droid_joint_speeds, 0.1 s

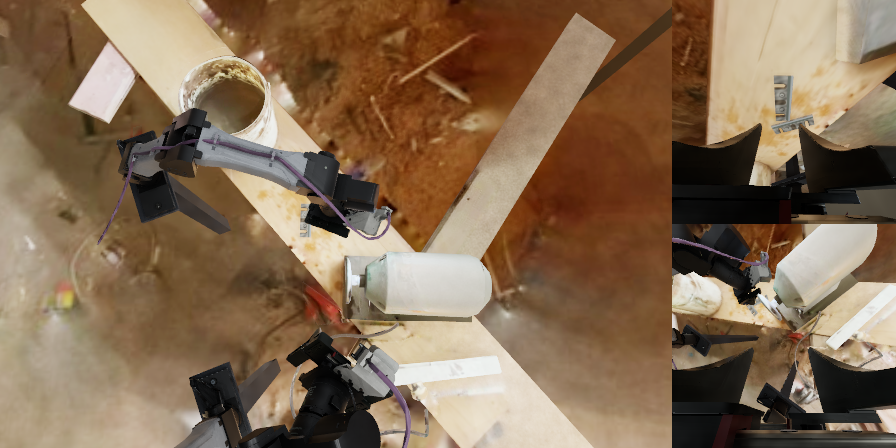R joints 0 77 92 -63 -30 -11, 303 -229 301, 58 50 -65, 48 -85 -23, 87. L joints -33 134 118 -65 5 9, 377 50 48, 8 -15 -99, -68 -73 6, 57. Camera 325 -154 1006, 7 17 -98, 93 -36 0

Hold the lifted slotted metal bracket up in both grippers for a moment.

[0.05, -0.05, -0.07, 0.04, 0.06, 0.07, 0.00, -0.09, 0.30, 0.48, -0.31, -0.11, -0.02, 0.34]
